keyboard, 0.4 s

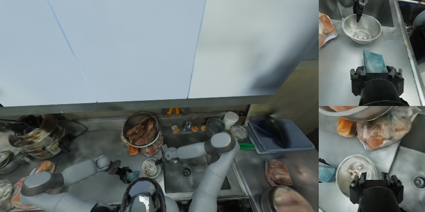R -26 1163 443, -33 93 17, 87 24 43, 49. L -230 1191 341, 58 81 -7, 8 -14 -99, 77. Camera 1569, -1 73 68, 100 1 0

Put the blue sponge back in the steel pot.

R> d8 r38 s10 q2 L> a26 r32 w3 q1
